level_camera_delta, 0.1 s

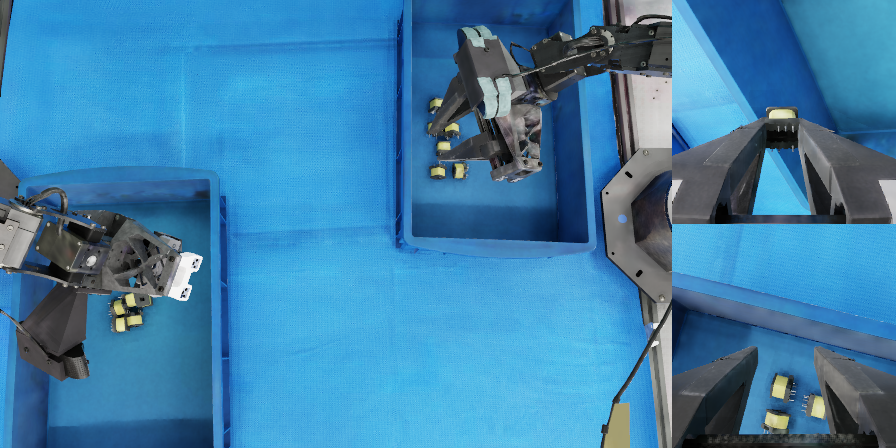R 151 678 243, -62 76 -19, -23 5 97, 30. L -150 682 101, 41 91 3, -85 37 37, 14. Camera 802, 4 98 21, 100 -4 0

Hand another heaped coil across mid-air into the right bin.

R479484493495495513501 L524485510498484484486
